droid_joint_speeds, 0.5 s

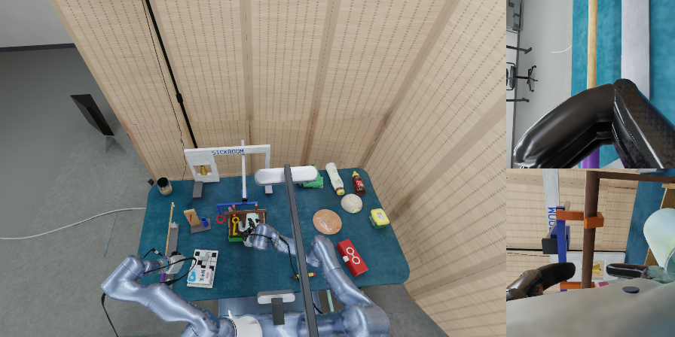R joints 90 -120 83 -70 35 90 49, 457 87 186, 100 6 -7, -7 -6 -100, 31, tips -7 95 117, -23 118 144, -25 79 89, -39 79 74, -58 82 68. L joints -45 -52 20 -77 136 37 38, 328 501 86, 34 73 -59, 5 -64 -77, 17, tips 2 98 117, 24 114 142, 24 77 86, 39 75 74, 56 75 66. Camera -57 62 1249, 62 -1 -79, -5 -100 -3

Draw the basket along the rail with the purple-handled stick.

[0.10, 0.06, -0.08, 0.12, 0.12, -0.15, 0.21, 0.64, 0.000, 0.000, 0.000, 0.000, 0.000, 0.000, 0.000, 0.000, 0.000, 0.000, 0.000, 0.000, 0.000, 0.000, 0.000, 0.00, 0.00, 0.00, 0.00, 0.00, 0.00, 0.00, 1.00, 0.000, 0.000, 0.000, 0.000, 0.000, 0.000, 0.000, 0.000, 0.000, 0.000, 0.000, 0.000, 0.000, 0.000, 0.000]
